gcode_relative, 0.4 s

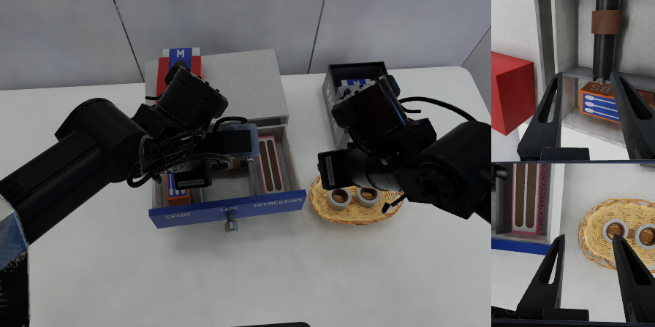R 299 -161 192, 49 15 -86, 17 -98 -8, 42. L 341 42 180, 48 -24 -85, -88 -8 -47, 43. Camera 43 -8 686, 47 -2 -88, -5 -100 0

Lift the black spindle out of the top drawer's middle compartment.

T1 G91 G1 X0.7 Y0.3 Z-0.8 A0.0 B0.0 C0.0 S41.6
T2 G91 G1 X2.8 Y-1.3 Z-20.1 A0.0 B0.0 C0.0 S41.5
